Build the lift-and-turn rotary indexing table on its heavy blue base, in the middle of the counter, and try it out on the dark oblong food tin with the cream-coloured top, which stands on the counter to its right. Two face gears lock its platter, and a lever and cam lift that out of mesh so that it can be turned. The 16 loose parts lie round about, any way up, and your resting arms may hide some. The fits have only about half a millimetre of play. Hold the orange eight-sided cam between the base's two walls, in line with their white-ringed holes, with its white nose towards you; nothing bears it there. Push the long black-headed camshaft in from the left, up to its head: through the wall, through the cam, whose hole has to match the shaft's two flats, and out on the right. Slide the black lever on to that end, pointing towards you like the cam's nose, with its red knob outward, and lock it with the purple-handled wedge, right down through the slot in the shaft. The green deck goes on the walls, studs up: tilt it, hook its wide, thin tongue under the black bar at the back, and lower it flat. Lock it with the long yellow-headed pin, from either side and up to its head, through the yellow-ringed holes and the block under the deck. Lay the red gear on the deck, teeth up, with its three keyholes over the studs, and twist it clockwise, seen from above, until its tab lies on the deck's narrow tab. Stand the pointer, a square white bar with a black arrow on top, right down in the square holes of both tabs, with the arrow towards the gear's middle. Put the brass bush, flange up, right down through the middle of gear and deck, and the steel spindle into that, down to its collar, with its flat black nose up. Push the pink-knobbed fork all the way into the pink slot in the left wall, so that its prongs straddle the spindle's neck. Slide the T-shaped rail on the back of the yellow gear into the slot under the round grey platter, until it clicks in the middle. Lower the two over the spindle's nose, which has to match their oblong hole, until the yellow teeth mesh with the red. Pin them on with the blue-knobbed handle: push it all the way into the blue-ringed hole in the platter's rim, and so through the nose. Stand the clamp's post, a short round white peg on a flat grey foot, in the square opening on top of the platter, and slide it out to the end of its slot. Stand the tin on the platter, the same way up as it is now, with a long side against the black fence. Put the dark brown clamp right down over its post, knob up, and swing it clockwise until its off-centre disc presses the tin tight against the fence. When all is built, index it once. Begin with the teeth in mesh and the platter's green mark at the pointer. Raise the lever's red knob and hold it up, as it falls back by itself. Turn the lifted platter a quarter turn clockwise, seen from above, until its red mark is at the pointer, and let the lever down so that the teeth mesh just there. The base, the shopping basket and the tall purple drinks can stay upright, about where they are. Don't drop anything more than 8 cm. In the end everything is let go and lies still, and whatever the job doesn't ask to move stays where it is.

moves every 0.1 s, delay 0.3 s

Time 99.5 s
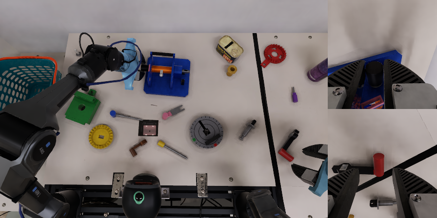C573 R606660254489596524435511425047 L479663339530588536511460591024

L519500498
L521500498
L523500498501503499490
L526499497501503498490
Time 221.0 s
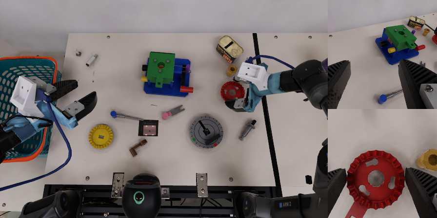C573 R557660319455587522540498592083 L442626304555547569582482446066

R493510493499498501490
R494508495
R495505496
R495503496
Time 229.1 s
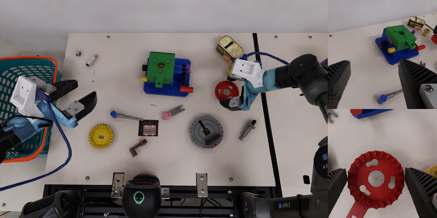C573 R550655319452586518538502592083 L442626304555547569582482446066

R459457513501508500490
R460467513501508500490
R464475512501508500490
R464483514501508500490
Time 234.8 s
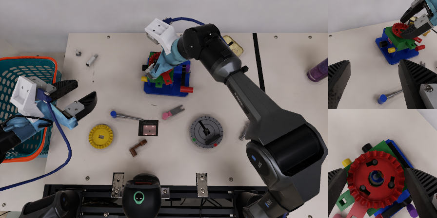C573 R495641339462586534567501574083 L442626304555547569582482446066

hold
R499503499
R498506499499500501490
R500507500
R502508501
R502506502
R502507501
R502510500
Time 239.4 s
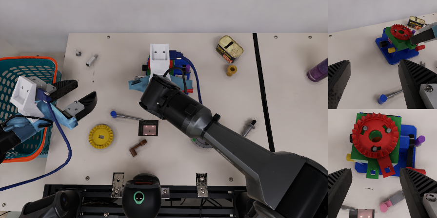C573 R499637319500583555600501499068 L442626304555547569582482446066

R506505496502506497500
R507505498500503497500
R507504500500502497500
R506504500500501496500
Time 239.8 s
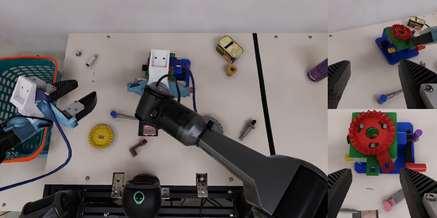C573 R499638317503581558600502491068 L442626304555547569582482446066

R506503500500501496500
R506502500500501496500
R505503500499501497500
R503503499
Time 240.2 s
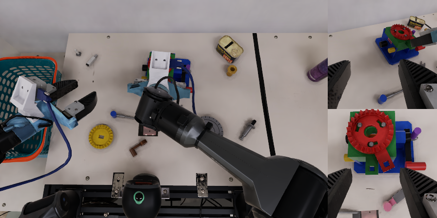C573 R499639317504581559599502489068 L442626304555547569582482446066

hold
hold
hold
hold
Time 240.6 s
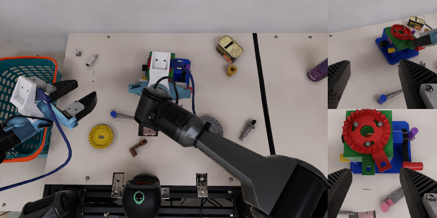C573 R500640317507581558599500489068 L442626304555547569582482446066

R499498501
hold
hold
hold
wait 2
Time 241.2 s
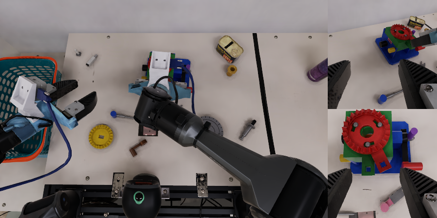C573 R500639317507581558599500488068 L442626304555547569582482446066

R500507504
R500513508500500501500
R500516510
R501516511
R501517512
R501518513
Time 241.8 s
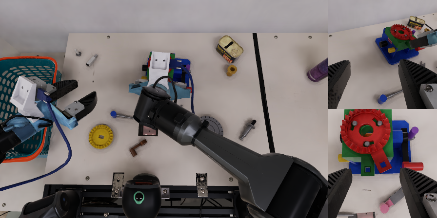C573 R500641318508581558599499488068 L442626304555547569582482446066

R501514510
R498508505501497500491
R496504500501496499491
R494501499500498500485
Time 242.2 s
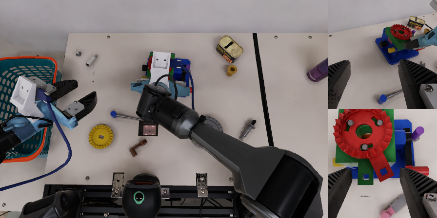C573 R501646321507582557599499488068 L442626304555547569582482446066

R494500498500501502489
R492499499500501502485
R492499499500501502490
R492499499500501502485
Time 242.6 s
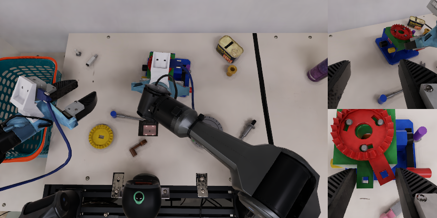C573 R500648321507582557599499489052 L442626304555547569582482446066

R491499499500501502486
R489500500500500502478
R487500500500500502478
R489499500501499502472
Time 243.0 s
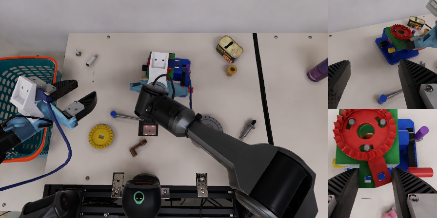C573 R500648321508582557599499488044 L442626304555547569582482446066

R492498500502498501472
R492498500502498501472
R492499500502498502490
R492499500502498502490
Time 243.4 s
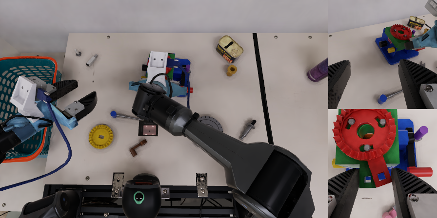C573 R499647321509582556599498487044 L442626304555547569582482446066

R492499500502498502490
R492499500502498502490
R492499500502498502490
R492499500
R493499500
R493499500
R493499500
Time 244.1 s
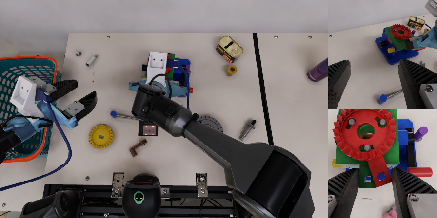C573 R499647321510581557599497487044 L442626304555547569582482446066

R493499500
R493499500
R493499500
R493499500
R493499500
R493499500
R493499500
R493499500
R493499500
R493499500
R493499500
R493499500
R492489495500498502514
R492479490500498503500
R496475484500498502514
R505475481
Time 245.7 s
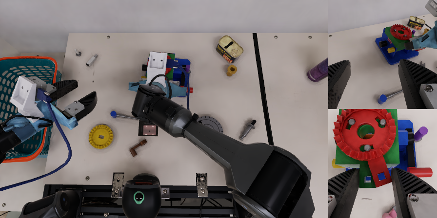C573 R499647321510581558599497487044 L442626304555547569582482446066

R507483486
R510493493499502498500
R513501498498503496500
R514503499498503496500
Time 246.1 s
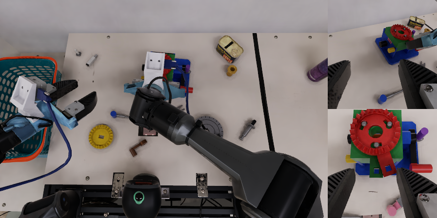C573 R496641318504580559599502490059 L442626304555547569582482446066

R514503500498503496500
R513503500498503497500
R514503499498503496500
R514503499498503496500
R512502499498503497500
R508502500499502498500
R505501500
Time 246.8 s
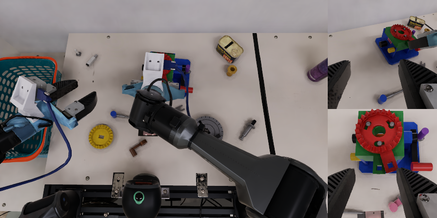C573 R496639317504580560599502490059 L442626304555547569582482446066

R502501500
hold
hold
hold
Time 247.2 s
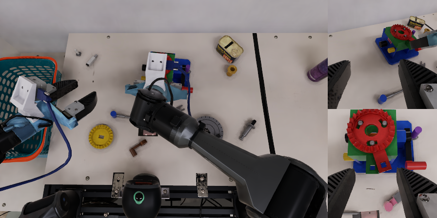C573 R498640316507581559599500488059 L442626304555547569582482446066

hold
R500505505
R500510510
R501514512
R499515512
R497516513
R497517514
R496514507500498500493
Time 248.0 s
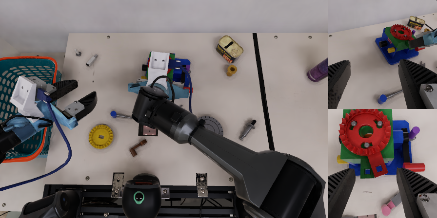C573 R500643318509581558599499486059 L442626304555547569582482446066

R496511498498498499493
R492503498499498500488
R489498501500498502491
R490498502501499502487
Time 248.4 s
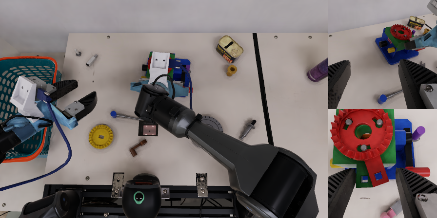C573 R500647321509582557599498487055 L442626304555547569582482446066

R490498501501499501491
R490498501501499501485
R489498501501499501485
R488498501501499501478
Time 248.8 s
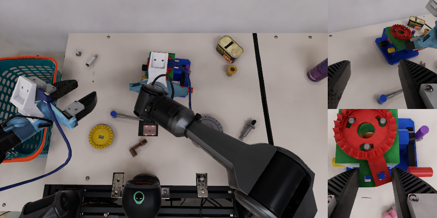C573 R499648321508582557599498488044 L442626304555547569582482446066

R487498501501499501478
R489498501501499502472
R491497501502499502472
R491497502502499502472
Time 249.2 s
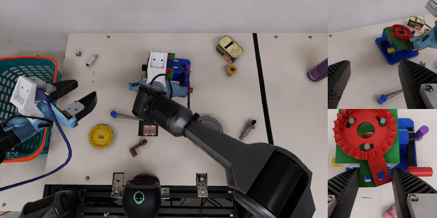C573 R499648321509582556599497487044 L442626304555547569582482446066

R491497501
R491497501
R491497501
R491497501
R491498501
R491497501
R492498501
R492498501
R492498501
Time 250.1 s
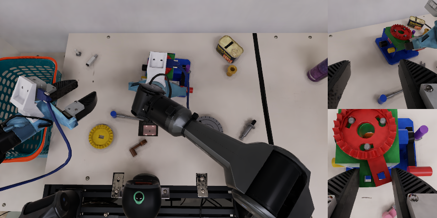C573 R499648321510582556599497487043 L442626304555547569582482446066

R492498501
R493498501
R493498501
R492498501
R492498501
R493498501
R493498501
R493498501
R492498501
R492498501
R493498501
R493498501
R492488496501498502514
R492478491501498503500
R496474485500498503514
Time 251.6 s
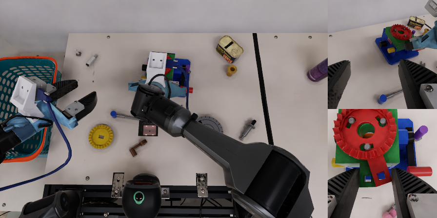C573 R499648321510582557599497487043 L442626304555547569582482446066

R505475481
R506484487499500501500
R509495493499501499500
R511503497498502497500
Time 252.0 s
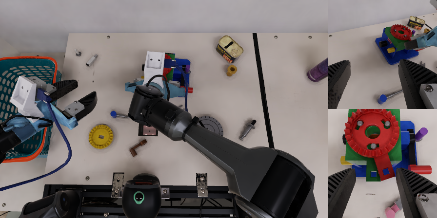C573 R497642319507581558599500488058 L442626304555547569582482446066

R511505497498502497500
R511504498498502497500
R511504498498502497500
R511504498498502497500
R509503498499502498500
R506502499
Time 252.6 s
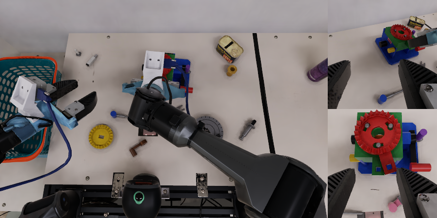C573 R496639317504580559599502490059 L442626304555547569582482446066

R503500500
R502498501
R501498501
hold
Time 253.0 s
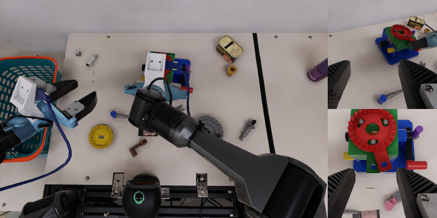C573 R498640316507581558599500489059 L442626304555547569582482446066

hold
hold
hold
R501506506
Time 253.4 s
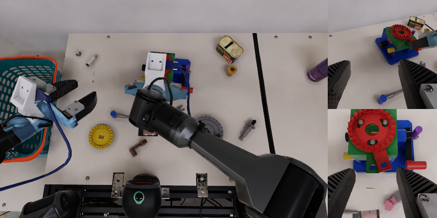C573 R498640316507581558599500489059 L442626304555547569582482446066

R502512511
R502515512
R500517512
R497519512
R496520513
R496516510
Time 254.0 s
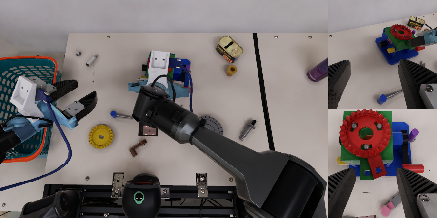C573 R500642319509581558599499487059 L442626304555547569582482446066

R496509503500499500492
R496503497499499500492
R492501498500499500488
R490501499500499501492
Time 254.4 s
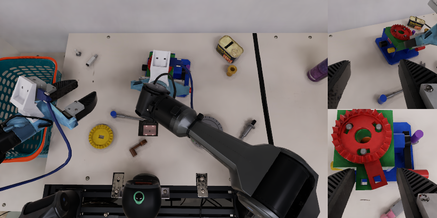C573 R501646322509581558599499487057 L442626304555547569582482446066

R491501500500500501495
R492502500500500500491
R491502500500500500492
R491502499499499500486
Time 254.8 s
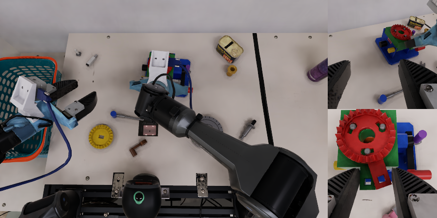C573 R500646322508581559599500488044 L442626304555547569582482446066

R490502500500499500486
R489503500500499500479
R487503500500499501479
R490503498499498500473
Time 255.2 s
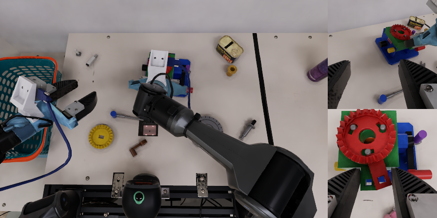C573 R499646322509581558599499486043 L442626304555547569582482446066

R492503497499498500473
R492503497499498501473
R491504498
R491504498
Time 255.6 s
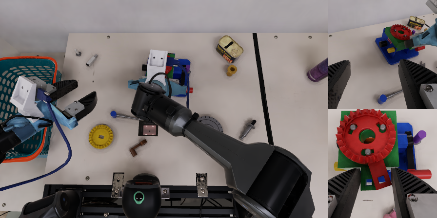C573 R499646322510581558599498486043 L442626304555547569582482446066

R492504498
R491503498
R492503498
R492503498
R493503498
R493503498
R493503498
R493503498
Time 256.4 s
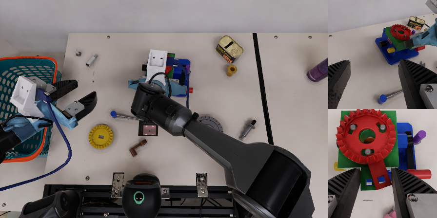C573 R499646322510581558599498486043 L442626304555547569582482446066

R493503498
R493503498
R493503498
R493503498
R493503498
R493503498
R493503498
R493503498
R493503498
R493503498
R493503498500499501514
R493503498500499501510
R493502498500499501507
R497498500
R497498500
R497498501
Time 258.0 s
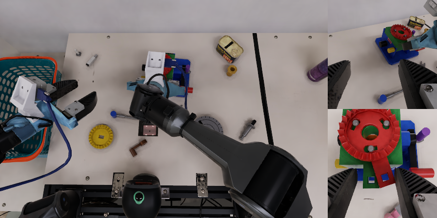C573 R498647322510581558599497487053 L442626304555547569582482446066

R498498501
R498498500
R498498501
R498498501
R498499500
R498499500
R498499500
R498499500
hold
R498499500
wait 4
L510499511495504498463
L521497521490509496463
L520497522489508496476
L523496523490508496473
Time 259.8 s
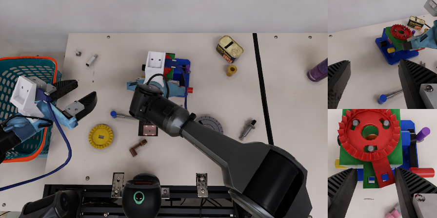C573 R498647322510581558599498487053 L443626304556547569582482446060

L527495524490508496478
L527494523491508496488
L528496524490507496491
L530499526489507497492
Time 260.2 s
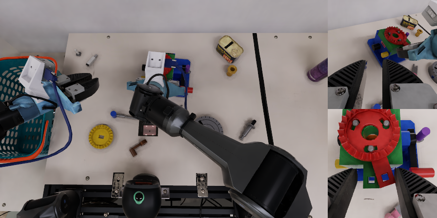C573 R498647322510581558599498487053 L449625312563551559577473442015

L530501526489506497500
L530507526488505498500
L531512526487505499500
L529514524487504499500
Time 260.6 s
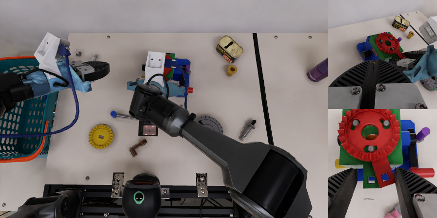C573 R498647322510581558599498487053 L458623321569553549571463440000

L526521522487503500500
L524526520487502500500
L522527519488502501500
L515520512491501501500
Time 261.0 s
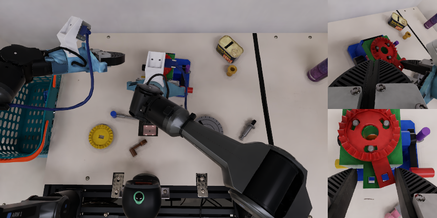C573 R498647322510581558599498487053 L468627330572558538567453443000

L511517508493501501500
L509516506495501501500
L509517506495501501500
L508516505495501501500
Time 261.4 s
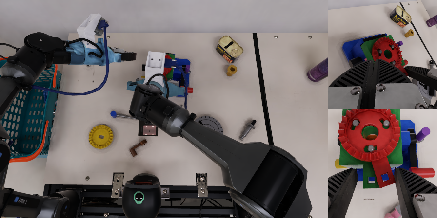C573 R498647322510581558599498487053 L474635335573562530567446449000

L506513505496501502500
L505510504497501501500
L505509503
L505509503498501501500
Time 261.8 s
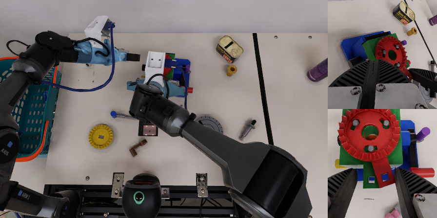C573 R498647322510581558599498487053 L476640337572564526567443452000

L506508503
L506506503498501501500
L504504502
L502503502
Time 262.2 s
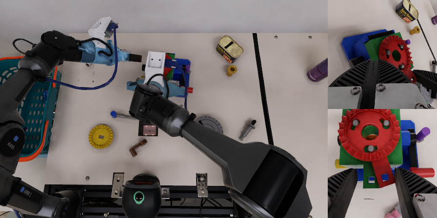C573 R498647322510581558599498487053 L477643337572565524567442454000

L502502500
L502501500
L502501500
L502501500
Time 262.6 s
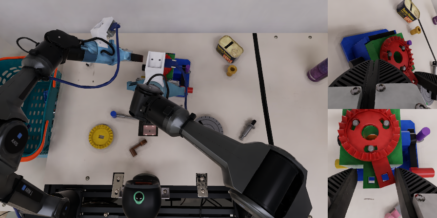C573 R498647322510581558599498487053 L477644338572565523568442455000

hold
hold
hold
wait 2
L501500502501499500500
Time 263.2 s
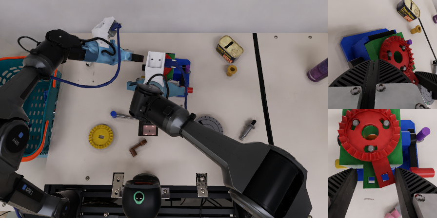C573 R498647322510581558599498487053 L478644338572566523568442454000

L503500505
L505500505
L506500505501498501500
L505500504
L505500504
L504500505
L504499505502499501500
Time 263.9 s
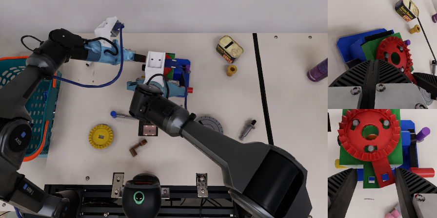C573 R498647322510581558599498487053 L480644338572566521567442454000

L506500505
L507500505
L506500505
R512503502499502497500 L505500505
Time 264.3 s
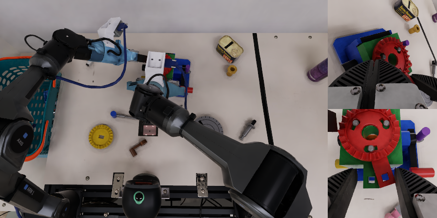C573 R498647322510581558599498487053 L482644338572566522567442454000

R517504502498504496500 L506502504
R516504502498503497500 L507501504
R514503501498503497500 L509501503
R510503500499502497500 L508501503
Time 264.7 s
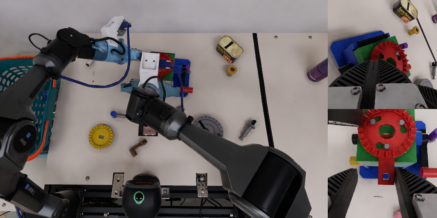C573 R493646321504580559600502491052 L484644339572566522567443453000

R506502498 L500500500500500500500
R503502498 L500500500
R502501499
hold
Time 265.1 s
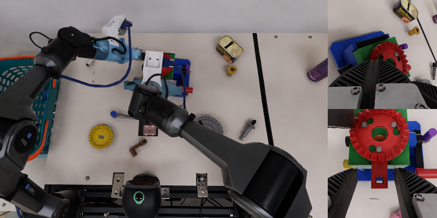C573 R496646322507581558599501488052 L485644339571567522568443454000

hold
hold
hold
R506487497502499499500 L489500500
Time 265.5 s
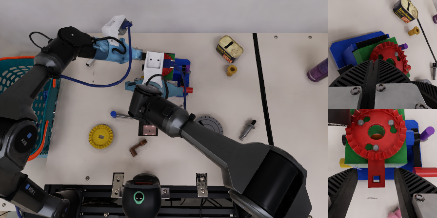C573 R496647322508581558599499487052 L485644339571567522568443454000

R512474492503499499500 L478500498501500501500
R511474493503499499500 L478500497
R516476493505495501507 L469503499502500504515
R522480492507492503507 L463504500503501508515
R520485493507492503500 L467503500503501508511
R521486495508490505507 L463506501503500510517
